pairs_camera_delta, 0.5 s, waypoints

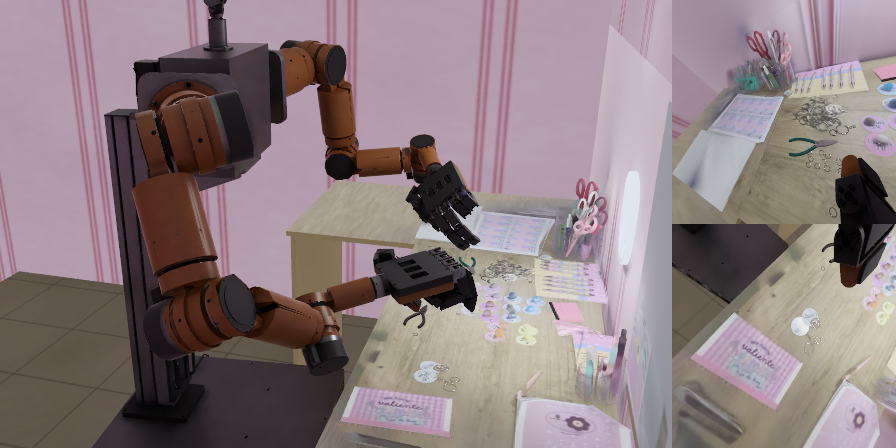R 213 174 1512, 19 76 62, -95 -3 32, 81, tips -96 -66 156, -124 -150 154, -100 -170 152, -37 -90 44, -19 -109 35. L 346 25 2005, 50 69 52, 57 20 -80, 84, tips -95 66 156, -126 153 153, -102 173 152, -37 91 43, -18 109 35. Base. Camera 856, 0 -94 -34

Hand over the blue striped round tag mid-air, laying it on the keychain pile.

R: position x=-9 y=+4 z=+22 rotation rx=-2.4 ry=-7.6 rz=-0.9 grip=-14 thumb thumb_x=+0 thumb_y=-3 thumb_z=-2 index index_x=+9 index_y=+10 index_z=+1 middle middle_x=+8 middle_y=+10 middle_z=+1 ring ring_x=+0 ring_y=+0 ring_z=+0 little little_x=+0 little_y=+0 little_z=+0 | L: position x=-13 y=+20 z=-16 rotation rx=+0.3 ry=-3.4 rz=+2.6 grip=-18 thumb thumb_x=+0 thumb_y=+3 thumb_z=-3 index index_x=+11 index_y=-13 index_z=+1 middle middle_x=+12 middle_y=-15 middle_z=+1 ring ring_x=+0 ring_y=+0 ring_z=+0 little little_x=+0 little_y=+0 little_z=+0 | base forward=+0 left=+0 turn_left=+0.0
